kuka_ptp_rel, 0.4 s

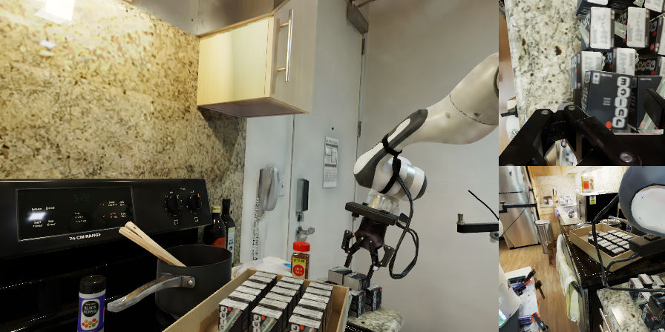R joints -37 14 -12 -115 29 124 40, 442 -389 41, 24 25 -94, 95 -28 17, 64. Camera 330 532 325, 46 -89 0, -89 -46 5

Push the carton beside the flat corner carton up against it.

PTP_REL {A1 -0.02, A2 0.38, A3 0.02, A4 -0.20, A5 0.29, A6 0.49, A7 -0.37}
GRIP(63.4)
